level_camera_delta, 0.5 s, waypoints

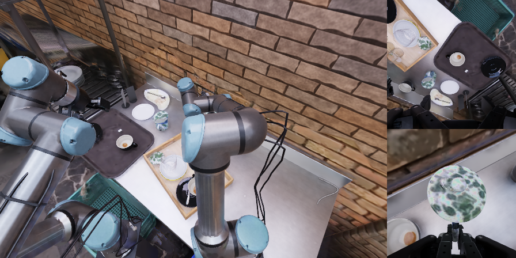R 60 860 749, 31 94 13, 37 0 -93, 11. L -364 526 506, 3 87 49, -100 2 3, 88. Camera 958, 0 79 62, 100 -1 0

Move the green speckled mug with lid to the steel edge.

R499525500500437499489
